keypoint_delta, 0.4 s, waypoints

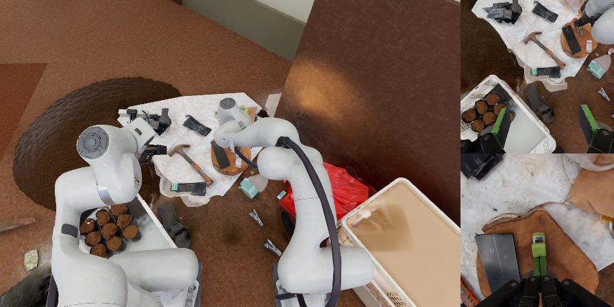R -34 1262 852, -2 99 13, 95 -2 31, 1. L -283 778 481, 2 88 48, 100 -1 -2, 88. Camera 1369, -2 86 52, 100 2 0

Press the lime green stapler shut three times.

R497523506508499502500499500
